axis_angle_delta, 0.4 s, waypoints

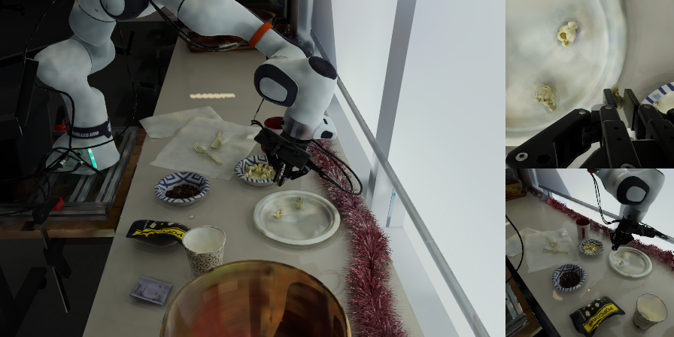R 562 -281 78, -23 18 -96, -78 55 29, 15. Camera 463 -1282 738, 2 85 -53, 100 -3 0

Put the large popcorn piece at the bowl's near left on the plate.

position: 2.2 -3.5 -5.0; rotation: -0.06 0.79 0.61 2.0; gripper: 1.5
